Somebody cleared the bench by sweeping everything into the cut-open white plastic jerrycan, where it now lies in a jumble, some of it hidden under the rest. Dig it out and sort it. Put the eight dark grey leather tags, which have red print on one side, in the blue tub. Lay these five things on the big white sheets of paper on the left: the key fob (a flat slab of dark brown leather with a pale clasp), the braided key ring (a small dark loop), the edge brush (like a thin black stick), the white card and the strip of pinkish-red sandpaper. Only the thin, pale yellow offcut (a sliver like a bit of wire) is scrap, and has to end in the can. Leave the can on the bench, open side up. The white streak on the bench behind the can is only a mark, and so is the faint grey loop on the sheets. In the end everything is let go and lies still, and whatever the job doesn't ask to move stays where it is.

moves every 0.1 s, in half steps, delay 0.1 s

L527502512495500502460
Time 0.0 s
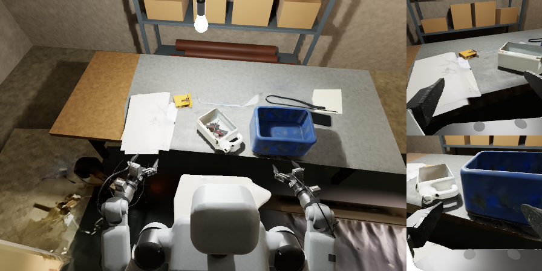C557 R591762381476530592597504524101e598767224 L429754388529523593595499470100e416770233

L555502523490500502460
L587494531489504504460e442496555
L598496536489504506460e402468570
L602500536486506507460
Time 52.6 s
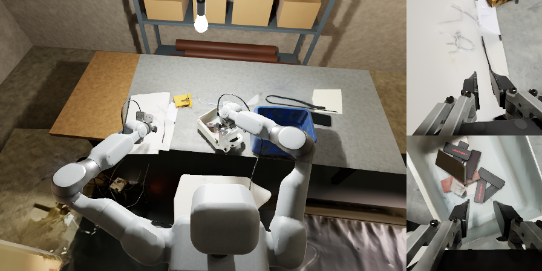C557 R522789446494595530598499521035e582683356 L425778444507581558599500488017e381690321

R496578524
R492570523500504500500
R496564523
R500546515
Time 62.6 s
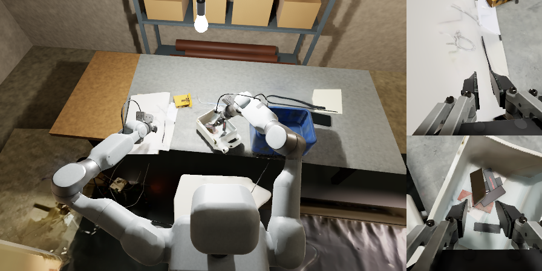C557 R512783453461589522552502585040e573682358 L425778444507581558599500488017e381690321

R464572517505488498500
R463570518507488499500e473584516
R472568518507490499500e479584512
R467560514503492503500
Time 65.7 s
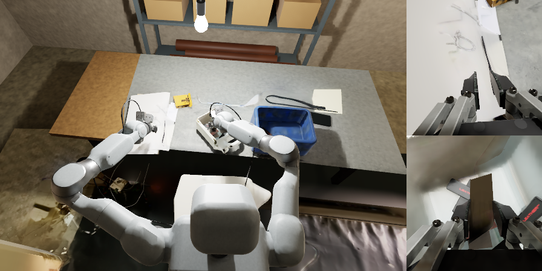C557 R510801463490586550597499522031e578707361 L425778444507581558599500488017e381690321

R504520502501528503490
R503526503501518503490
R505520502500510500514
R500508500500504500514
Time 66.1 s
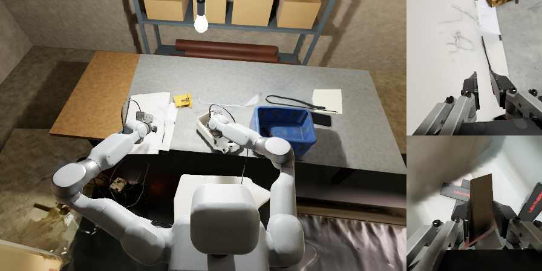C557 R511804463498586551600500505031e575711361 L425778444507581558599500488017e381690321

R496500500500500500512
R498500499500500500505
hold
hold
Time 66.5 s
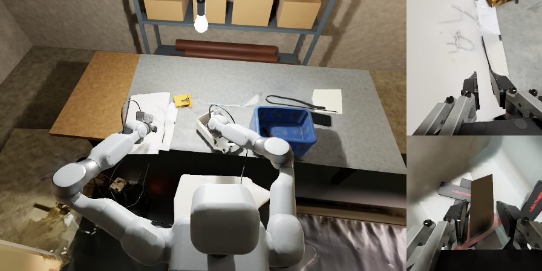C557 R511805463498586551600499504044e575711361 L425778444507581558599500488017e381690321

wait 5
R499486497
R500472496
R508458488495512502487
R520452480488526501487
R527444464483538503490
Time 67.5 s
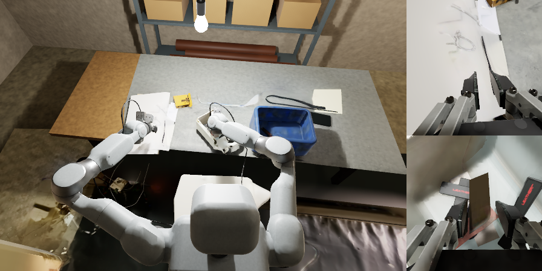C557 R513800460502588548600500497038e575709361 L425778444507581558599500488017e381690321

R535438452480548504500e507506499
R538436449480550506500e512516497
R534446445479550512500
R528448467485538509500
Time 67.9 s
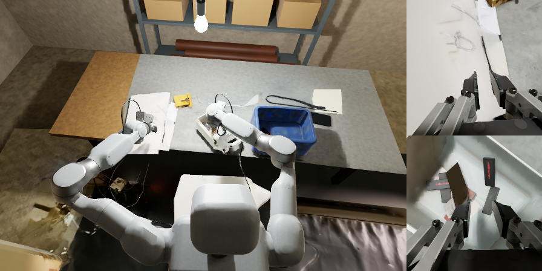C557 R520788449513594532593499464032e576709361 L425778444507581558599500488017e381690321

R521442488490528507500
R509462500496516505500e496508500
R502486505e497518501
R496506498
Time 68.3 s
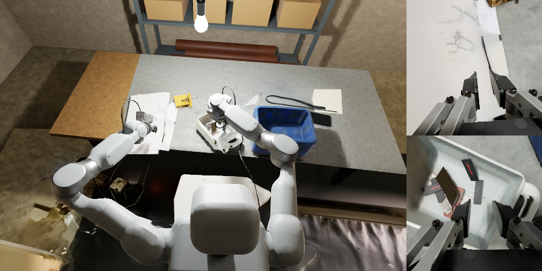C557 R524779446515596524586500448032e576707361 L425778444507581558599500488017e381690321

R501504498
hold
hold
hold
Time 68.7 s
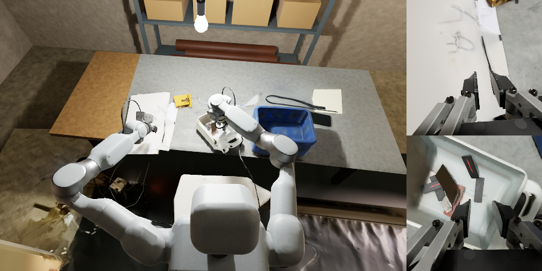C557 R523780446514596523585500448032e576709361 L425778444507581558599500488017e381690321

hold
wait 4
R502524505
R506546511497500501500
R511568514495500502500
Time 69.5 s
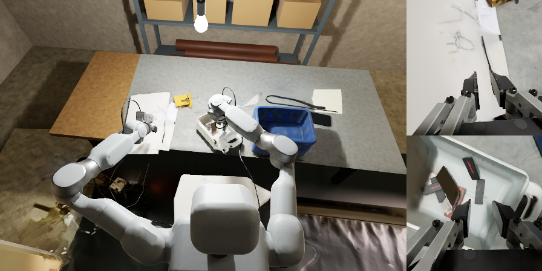C557 R523781447514596524586501448032e576709361 L425778444507581558599500488017e381690321

R513574519495500502500e481552498
R516578518495500502500e477556498
R509580515493502506500
R509570515494502504500
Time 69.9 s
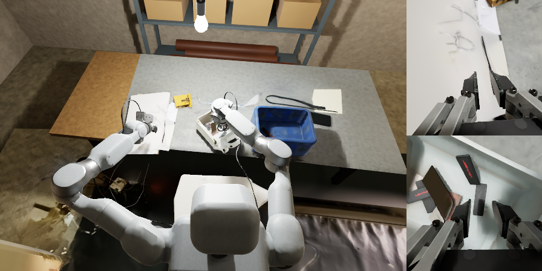C557 R526797451512597520586500449032e572719361 L425778444507581558599500488017e381690321

R511564514
R507546508
R506532501
R499514502e490516498
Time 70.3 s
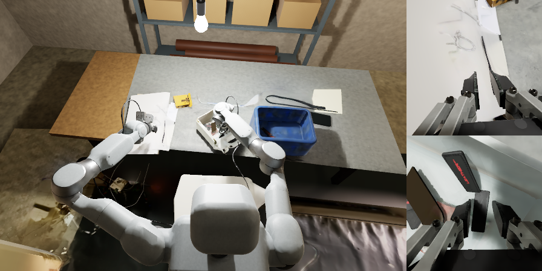C557 R528808453511598518586500449032e568723361 L425778444507581558599500488017e381690321

R498508499e492514499
R493504497
R496502498
R496502498
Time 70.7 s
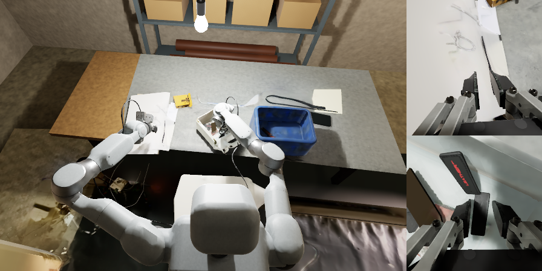C557 R528809453511598518586500449032e567725360 L425778444507581558599500488017e381690321

R496502498
R496502498
R496502498
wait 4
R500504500
R500504500
R500504500500500500468
R501504498500500500468
R501504498500500500478
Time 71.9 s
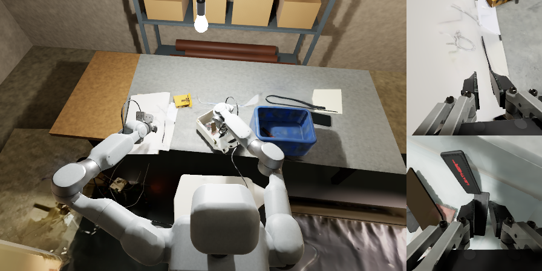C557 R528809453511598518586500448021e567725360 L425778444507581558599500488017e381690321

R501504498500500500481
R501504498500500500481
R501502498498500499481
R501478498
R501452498
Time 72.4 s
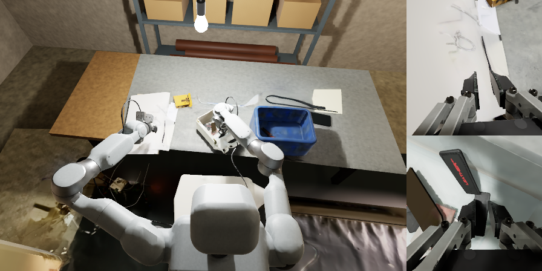C557 R528809453511598518586500448020e567725360 L425778444507581558599500488017e381690321

R500408500505498498490
R502376501511500496490
R522372499512498497490
R542380495512498497490
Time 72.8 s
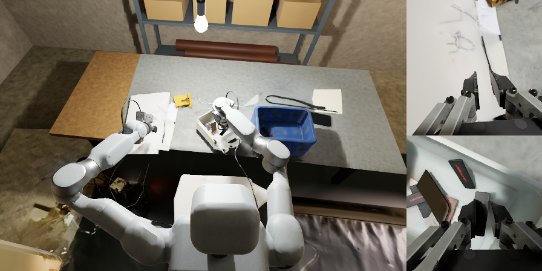C557 R528793451513597519586499448020e572719361 L425778444507581558599500488017e381690321

R555408499511500496490
R544432500508498497490
R522464499
R514480504
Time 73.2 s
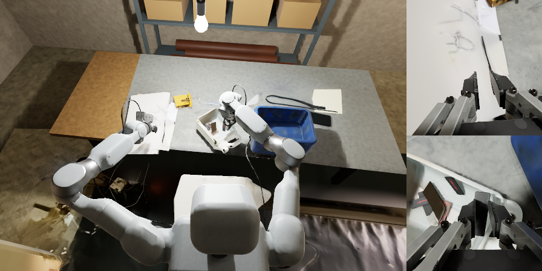C557 R537779450514596524586500449020e582713359 L425778444507581558599500488017e381690321

R503490503
R503490503
R503490503
R505490504
R504492502
R502494501
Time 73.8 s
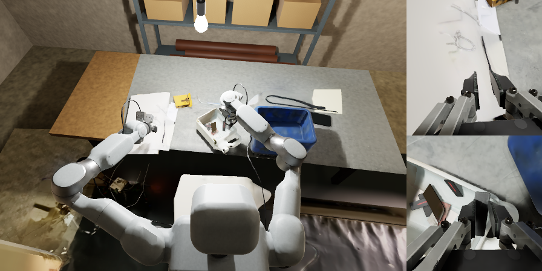C557 R537777450515596525586500449020e583712359 L425778444507581558599500488017e381690321

hold
hold
hold
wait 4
R502470501507492494490 L527500503497498501522
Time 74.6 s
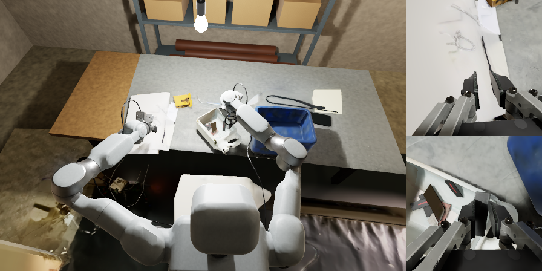C557 R538777450515596525586500449020e584712359 L425778444507581558599500488017e381689321

R502440501515484491490 L553500504496498500522
R512400499526470490490 L594500510496498500515
R522382495532458488490 L611504511493496501500
R557392491528450491490e623446437 L630504509493498501500
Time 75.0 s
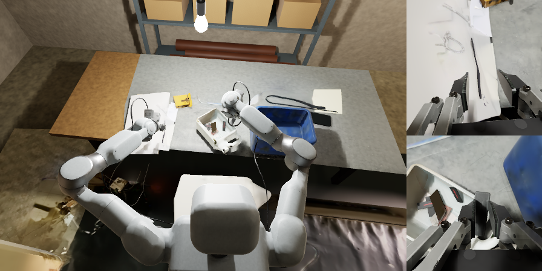C557 R541763451516590540592500462020e594707355 L437778445505583556600500492038e387687329

R576410486522444495490e636452414 L627502511493498501500
R619448484512450497490 L624504512493496501500
R627478481504454500490 L624502517493496501500
R633514483495456498490 L625502515491496500500
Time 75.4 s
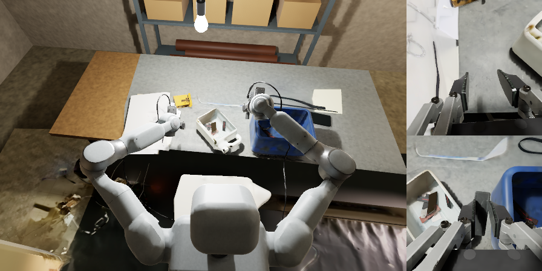C557 R558748449500583555600502498020e617695339 L463779447503586551600500495039e402685344

R659530480490448493490e471260404 L622500516493494501500e588524562
R701558479483446490490e449316437 L622500516494494499500e588538558
R730584473475442488490e458394472 L628504512493494497500
R722612465467438485490e452456518 L621504515492494499500
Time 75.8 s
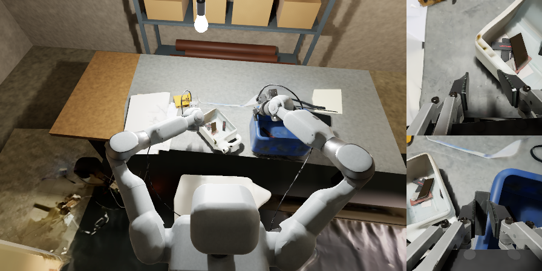C557 R568754450486584552597501524020e618672330 L488780449500589545600500498039e421689356

R712638458463436481490e446506557 L615502517494496499500e598552540
R692662453458436477490e436552587 L586500515496496500500e571562528
R671678452456438471490e429596608 L567506506495496498500
R643676460461444469490e431628609 L532502506
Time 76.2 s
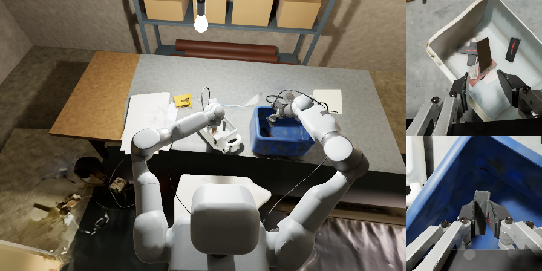C557 R591772448478591535584500554020e611672336 L509780451499591541600501501039e438697363

R612660476469454473490e436652594 L509498504e505528502
R562610499485480484490 L495500502e493532501
R525570509499494493490 L501504498
R506532505501498498514
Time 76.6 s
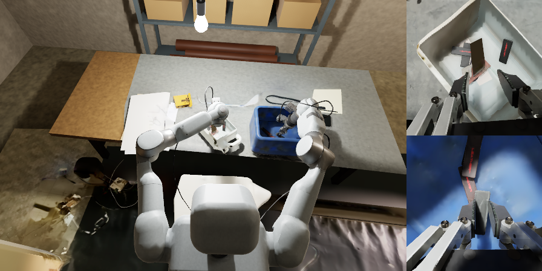C557 R609800444486598513567500574020e601694351 L512780451499591541600501501039e441701364

R497512501498500499514
R496500505500500500512
R497500503500500500505
hold
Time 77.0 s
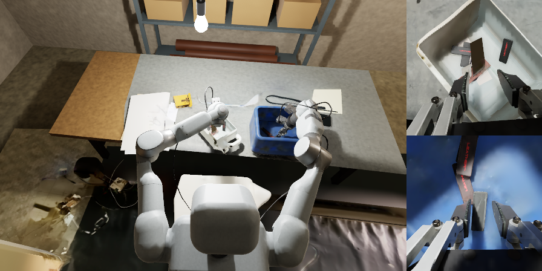C557 R610802444486598513567500574032e600697352 L512781451499591541600500502039e441701365

hold
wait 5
R495472498505500504500 L498528514
R491444496508502510500 L497556527502500501500
R490404493515504516500 L499582532501498503500
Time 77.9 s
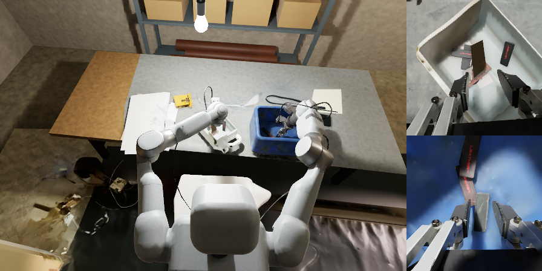C557 R609800444484598514567500574033e602694350 L511783454499591542600500502039e442704365

R486384492518504519500 L500590533502500505500e540558505
R479372488519504522500 L500588535e541560501
R479372488520506520500e568440417 L501588531502498501500
R477376487518506519500e567456416 L500562520
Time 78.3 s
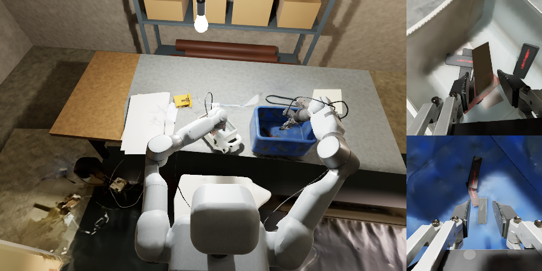C557 R607777442473593527570499571033e613678338 L511800461497590544600503502039e449713365

R471378491519504522500 L499542506
R478404495515502516500 L503518503
R490432493511502509500 L504508502
R494468495506500505500 L504504500500502500461
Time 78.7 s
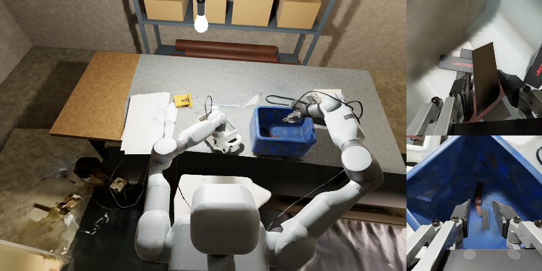C557 R604755441464585538573500569033e622671325 L510807463496590544600503503039e452718365

R495488496 L505502498500502500461
L505502498500500500469
L505502498500500500469
L505502498498502499469
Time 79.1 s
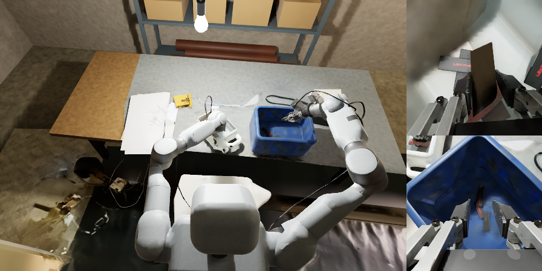C557 R603753440463584539573500569033e624671322 L510807464496590544600503503032e452717365

L503476497
L503448497
L505408485
L508382468
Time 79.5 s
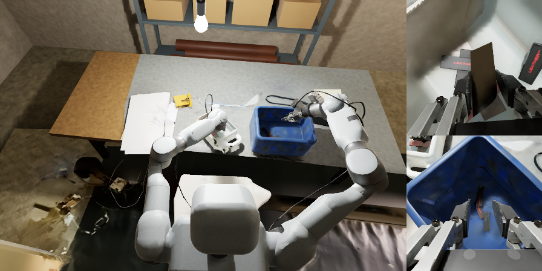C557 R603753440462584540573500569033e624671322 L511802462496590543600504502032e451714365

L526386444
L540402426
L541432429
Re491490505 L535448443
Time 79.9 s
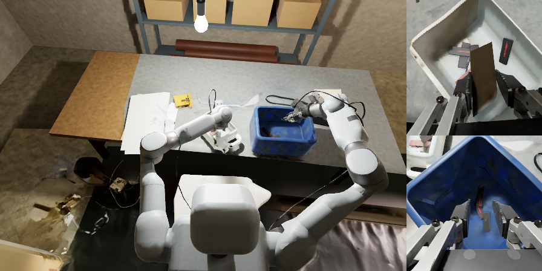C557 R603753440462584540573500569033e624670322 L515782450496590543600503503032e444705365

Re491490505 L515472472
L505486494
L497494503
L497496503
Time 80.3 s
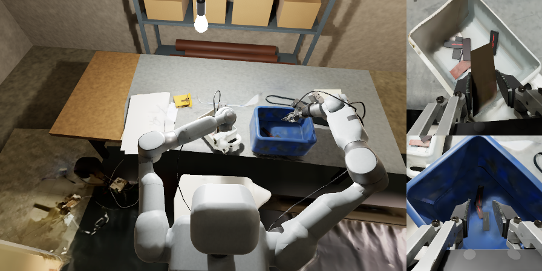C557 R603753440463584540573500569033e623669322 L518778444497590543600503501032e443703365

L499496502
L499496502
hold
hold
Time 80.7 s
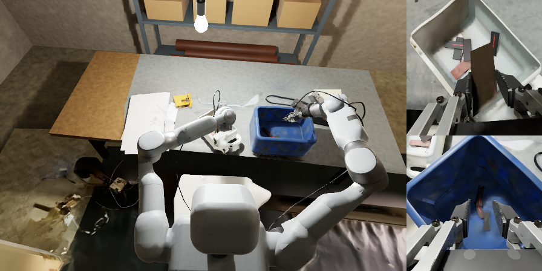C557 R603753440462584540573500569033e623669322 L518778445497590543600503502032e442703365

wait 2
R470500504500510500500 L471500502
R439500508499520502500 L439500503500504500490
R388500504500526504500 L397500508500506500490
R366502505500534504500 L374502507500508500490
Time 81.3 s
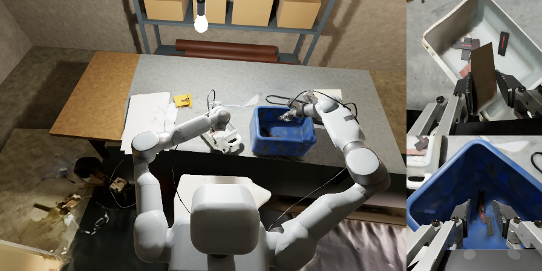C557 R596753443468583545581500559033e623667321 L510777445498590543600503500032e434703363

R345504498498532505500 L361502505500510500490
R342504499498530504500 L364502504501510498490
R351528500494528499500e431470555 L366512505501508498490
R358554499487524499500e409474575 L366524505498506499490
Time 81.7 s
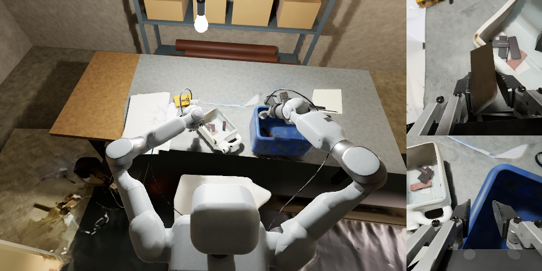C557 R568752446478583552594503535033e617664324 L482777447501590544600502493032e412702354

R371566503484524497500 L368538501498506499490
R376568507486526498500 L368546501498506499490
R373564513487526499500 L364552500497506501490e454444455
R373564513487526501500e414566582 L354546506498506504490
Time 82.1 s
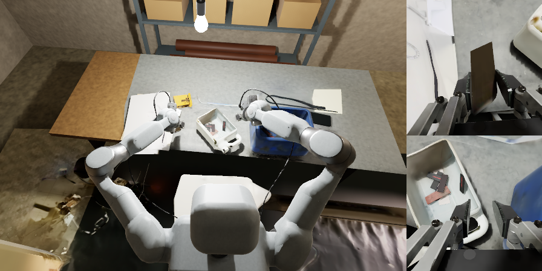C557 R542765446489588547599504515033e598663340 L457784448506590544599500487032e397701343

R378560517487528501500e437606581 L349544508499504502490
R373560515487528505500 L353548506499504502490
R394548511490520507500 L359548506499504502490
R419538509492516507500e452594538 L366550505498504499490e487504485
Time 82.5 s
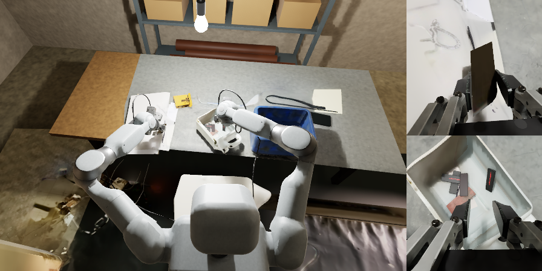C557 R518777449499592540600503496033e583680355 L429792450508589544598500481032e391695336

R466520511496512505500e480564520 L407556502e502502501
R483510503 L441558500
L483536499499500502514
R504500502e506512501 L496518498497500501514
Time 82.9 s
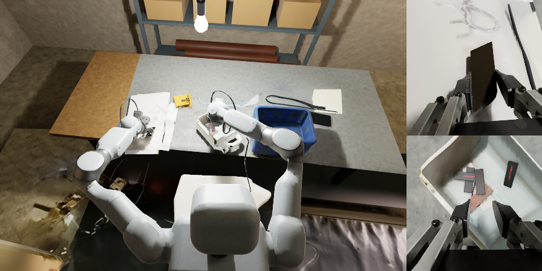C557 R510780449499593538599505490033e578691359 L413802451509590543598500480032e390696335

R504500502e506512501 L499502502500500500512
hold
hold
L501504498
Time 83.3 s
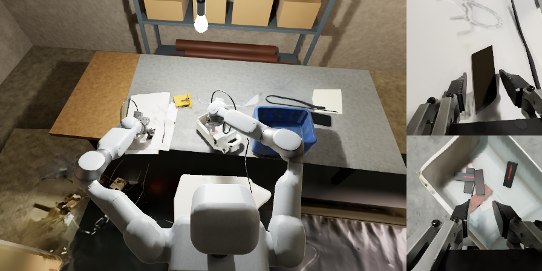C557 R510780450499593538599506489033e578692359 L413803451509590543598500480044e390697336

hold
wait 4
R501522512501492498500 L500488500
R501542522502484496500 L500476500
R501564527502480495500e494564508 L499458493
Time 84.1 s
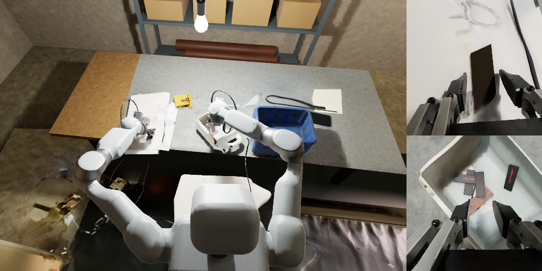C557 R511782452498592538600505493033e578695360 L413802451509590543598500480044e390696335

R497570531502478495500e490572508 L500450485504500500500e488456477
R491576529498478499500 L500420476509500500500e477444454
R496572533501478498500 L496398465509502500500
R501564531502482496500 L501404474508500497500
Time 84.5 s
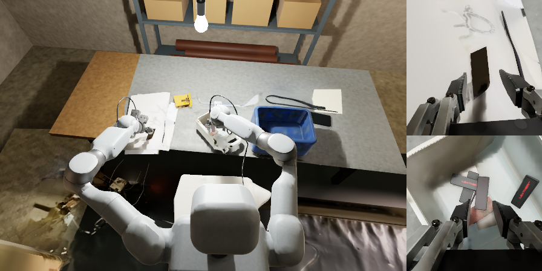C557 R510796458494592539599502511033e575705361 L413790447509588546598500480044e387689330

R504564524502486496500 L504426482507500499500
R500544515501494498500 L507460490
R502530505 L503482499e511466500
R495512502 Le520460509
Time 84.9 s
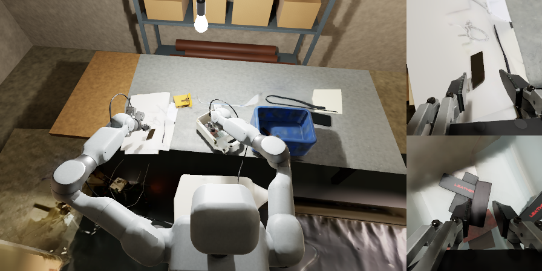C557 R511806463493592540598500518033e571711362 L413778443510586549598500480044e382685321

R496506500 L494498499
R496504498500498500467e495488502
R496502498500498500467e495486502 Le507490503
R502500501501500498477 Le507488503
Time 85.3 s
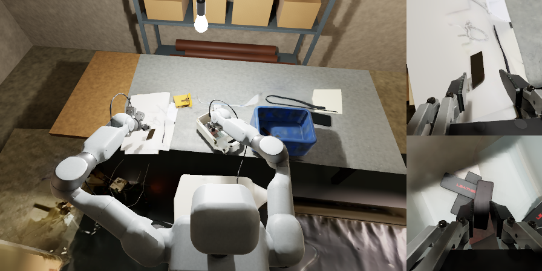C557 R510808463492592539598501519023e569711362 L413778443510586549598500480044e384681322

R498500499500500500478
R498500499500500500478
R496476498
R496450498
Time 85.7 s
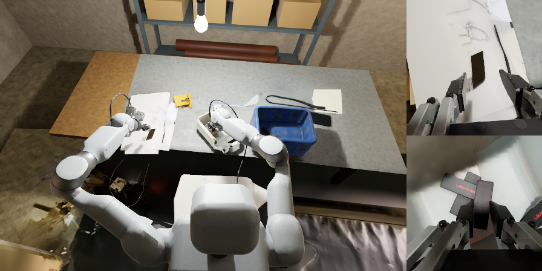C557 R511807463493592539598500519023e570709362 L413778443510586549598500480044e385679323

R502412490 Le517472510
R512390479 Le523464513
R540398465 L494500499
R566416457
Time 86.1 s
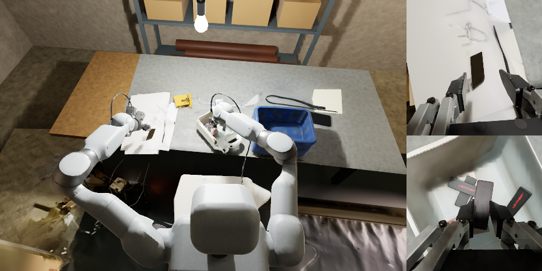C557 R513791460493592539598500518023e577701360 L413778443510586549598500480044e387676324

R589440455
R591450455 Le527464512
R573466461e569452459 Le531458514
R555474470e546454466 L494496499
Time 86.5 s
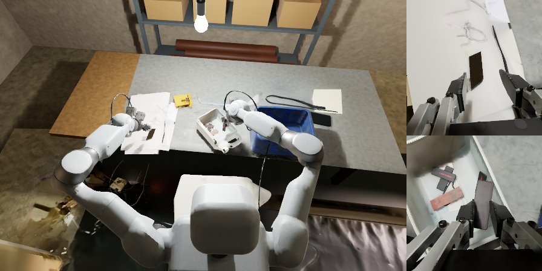C557 R531779452492592539598500518023e595691353 L414778443510586549598500480044e389674325

R525486483
R509494495
R497500497
hold
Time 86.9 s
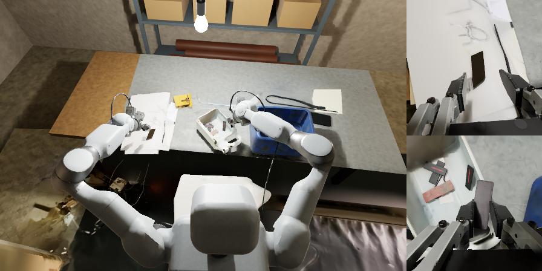C557 R537777449493592539598500518023e601686350 L413778443510587549598500480044e390672325

hold
hold
hold
hold
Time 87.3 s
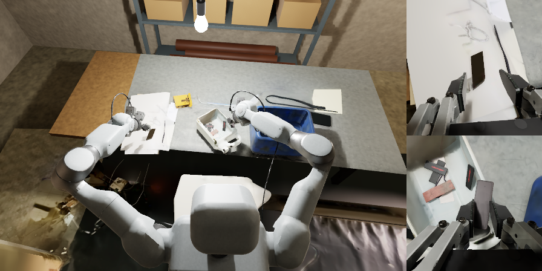C557 R537777449493592539598500519023e601686350 L413778443510586549598500480044e391671325

hold
hold
R517478501506494501490 L528502502497506501490
R532458501510488502490 L556502501497512501490
R560430503514484504490e544432447 L594504505495522502493
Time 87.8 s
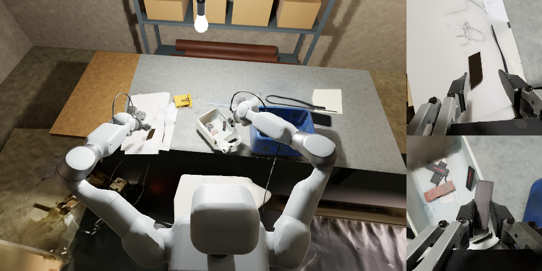C557 R538774449490590542598500522023e603684347 L416778444511587548597501478039e393670327

R573412503516480503490e548420434 L617506505494526504500e555480547
R595406504519478502490 L629506506494528504500e564480553
R596410502518476504490 L627506505494528504500
R605426501515478507490e556478431 L625508506493528506500
